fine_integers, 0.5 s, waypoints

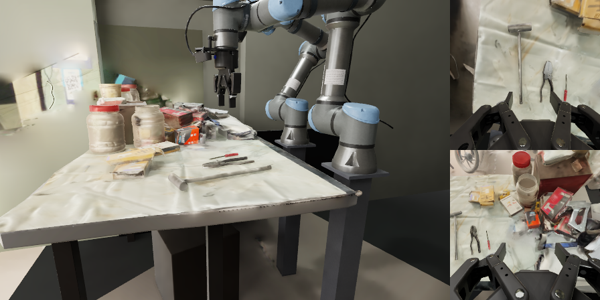R 380 -291 424, 50 0 -87, -1 -100 -1, 88. L 474 193 233, -1 -1 -100, 26 -97 0, 71. Camera 652 994 289, -20 -95 -24, -98 21 0
37967,-29059,42418,-30262,252,-8106,8759,47354,19256,23275,31098,4076,-137,7058

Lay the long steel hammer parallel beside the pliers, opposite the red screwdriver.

37968,-29061,42424,-30262,253,-8109,8760,47368,19197,23703,31109,4072,-97,7011
